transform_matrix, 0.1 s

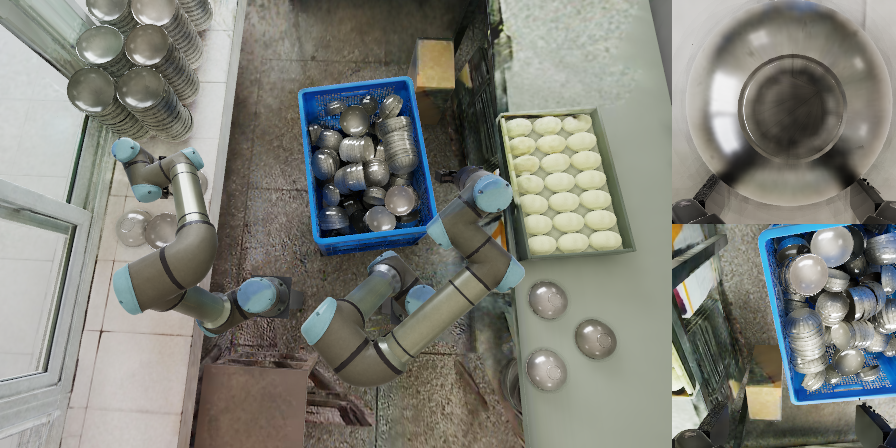R 372 -334 308, 49 -3 -87, 1 100 -3, 88. L 402 655 14, 0 -1 -100, -100 -1 0, 88. Camera -26 -24 1314, 22 4 -97, 5 -100 -3
right matrix: -0.871 0.005 0.492 0.372 -0.011 0.999 -0.030 -0.334 -0.492 -0.032 -0.870 0.308; gripper: 0.088
left matrix: 0.012 -1.000 -0.003 0.402 -1.000 -0.012 -0.007 0.655 0.007 0.003 -1.000 0.014; gripper: 0.088

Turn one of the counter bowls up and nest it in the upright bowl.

left matrix: 0.012 -1.000 -0.001 0.402 -1.000 -0.012 -0.006 0.640 0.006 0.001 -1.000 0.014
